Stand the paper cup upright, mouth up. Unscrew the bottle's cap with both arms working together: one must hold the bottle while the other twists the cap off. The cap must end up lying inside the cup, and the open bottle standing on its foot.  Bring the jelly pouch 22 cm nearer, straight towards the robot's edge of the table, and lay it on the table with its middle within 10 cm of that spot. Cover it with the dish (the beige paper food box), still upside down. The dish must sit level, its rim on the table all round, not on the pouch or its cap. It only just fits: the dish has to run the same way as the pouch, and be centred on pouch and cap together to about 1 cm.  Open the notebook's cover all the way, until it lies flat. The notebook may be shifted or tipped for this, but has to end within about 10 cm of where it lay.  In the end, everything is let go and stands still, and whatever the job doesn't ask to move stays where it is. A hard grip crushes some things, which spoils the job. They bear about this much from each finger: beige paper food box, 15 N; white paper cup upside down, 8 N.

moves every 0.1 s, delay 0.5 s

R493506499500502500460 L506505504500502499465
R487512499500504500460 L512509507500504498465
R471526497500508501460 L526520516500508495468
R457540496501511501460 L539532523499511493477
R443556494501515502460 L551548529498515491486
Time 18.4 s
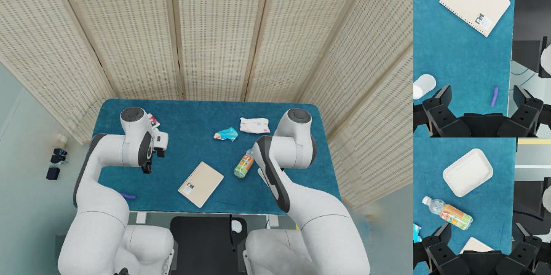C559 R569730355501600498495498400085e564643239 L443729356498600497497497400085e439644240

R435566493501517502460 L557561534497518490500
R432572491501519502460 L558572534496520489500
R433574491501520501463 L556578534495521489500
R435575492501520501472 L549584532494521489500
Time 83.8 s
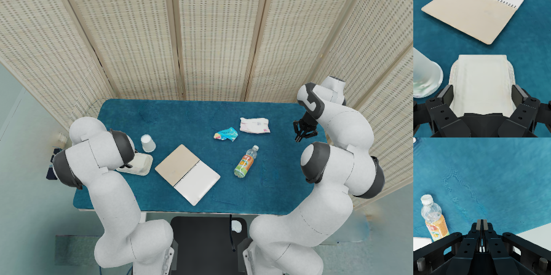C559 R613759399475590464583500444001e593654318 L404792387560579489483499401080e419656328

L503502500
L503502500
L503502500
L503502500
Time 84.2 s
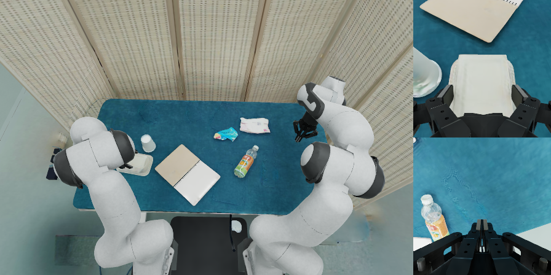C559 R613759399475590464583500444001e593654318 L404793387560579489483500402080e419657328

L502502500
L501502499
L501502499
L501502499
R500500500500500500540 L500502499499500500505
R500500500500500500540 L500502499499500500505
R500500500500500500540 L500502499
R500500500500500500540
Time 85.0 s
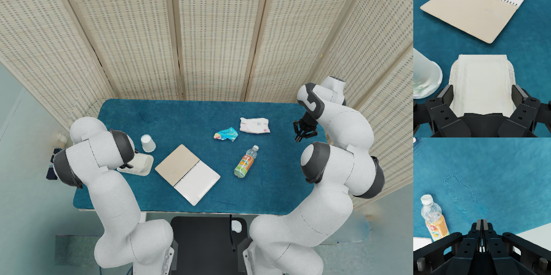C559 R613759399475590464583500444001e593654318 L405793388560579489483500402080e419657329

R500500500500500500540 L497498500
R500500500500500500540 L497496500
R500500500500500500540 L497496500
R500500500500500500539 L498497500
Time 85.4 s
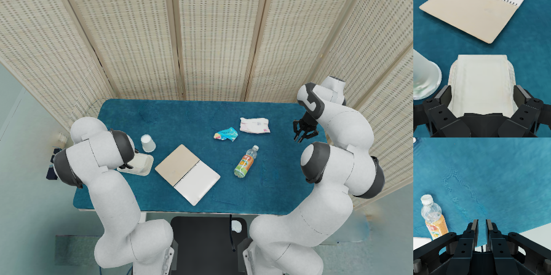C559 R613759399475590464583500444021e593654318 L406794387560579489482499402085e419657329

R500500500500500499530 L498497500
R500500500500500500522 L498497500
R500500500500500500513 L498497500
L498497500
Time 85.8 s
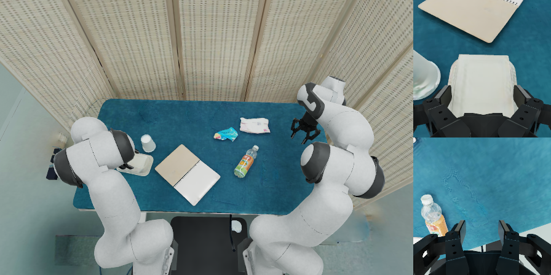C559 R613759399475590464583500444055e593654318 L405794387560579489482499402085e419658329

L499497499
L499497499
L500497499
L500497499
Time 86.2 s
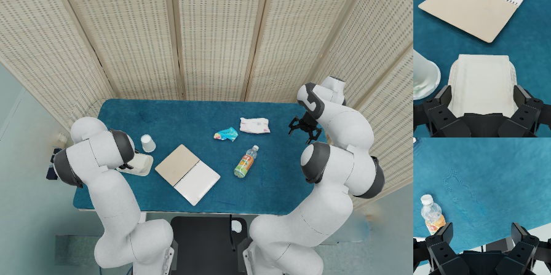C559 R613759399475590464583500444085e593654318 L405794387560579489482499402085e419658329

L500497499
L501498498
L501498498
R492501499 L500492498
R484503498 L499487498
R465507496 L498481498
R449511494 L498476498
R432515491 L495467497
R422518488 L492461496
R418522485499502498500 L487453496
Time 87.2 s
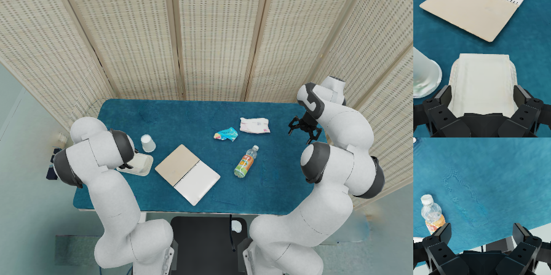C559 R613759399475590464583500444085e593654318 L405794388560579489483500402085e419657329

R418524482499502498500 L483447496
R422530480499503498500 L485453496
R426534478500503498500 L488462496
R439536478500503498500 L495476494
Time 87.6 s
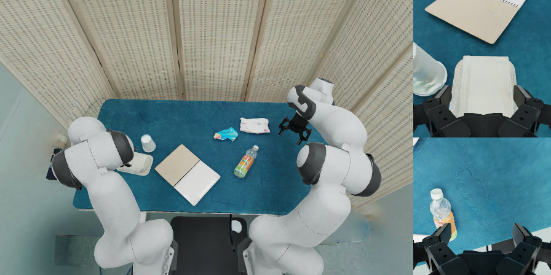C559 R596763399474589463584502445085e588652318 L403788389559580490483500401085e419655326

R449537478500503498500 L500488494
R465530483 L503494493497501498500
R476523488 L504496493497501498500
R486514494 L503497493
